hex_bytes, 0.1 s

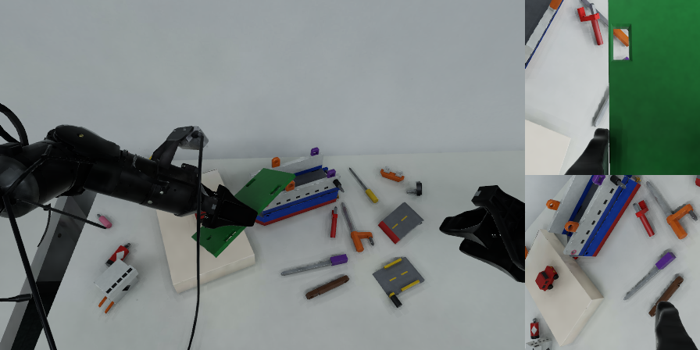R 235 345 218, -36 74 57, 69 62 -37, 31. L -55 385 292, 76 63 14, 54 -52 -66, 86. Camera 585, -2 73 68, 100 3 0

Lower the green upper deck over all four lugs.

7E379F7F88387B58CCAEF85F8A48037AA86174B8BD
